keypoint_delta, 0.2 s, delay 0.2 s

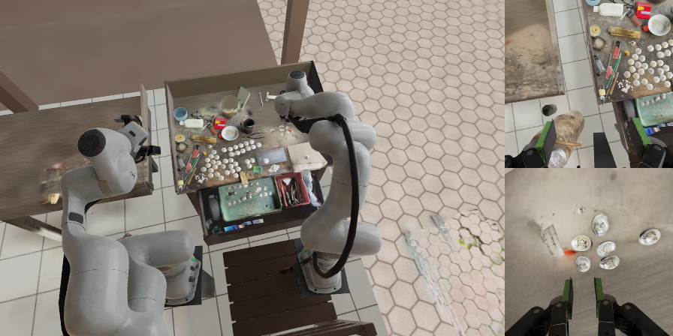R 195 1206 922, 0 100 0, -98 0 21, 28. L -401 854 513, -3 89 46, 100 0 7, 88. Camera 1238, 0 88 47, 100 0 0

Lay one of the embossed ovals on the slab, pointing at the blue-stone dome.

R500512498496501503504501499
